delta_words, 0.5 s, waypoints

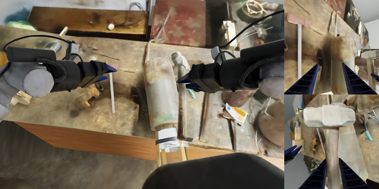R 140 518 315, -58 72 38, 73 67 -16, 30. L -121 533 365, 54 65 54, 72 -68 10, 56. Camera 719, 0 89 46, 100 0 0

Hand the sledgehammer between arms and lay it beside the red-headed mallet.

R left 80 up 33 near 4 tipaway 4 ccw 6 tipleft 29 close 30 L right 29 up 32 near 33 tipaway 3 tipright 22 open 1
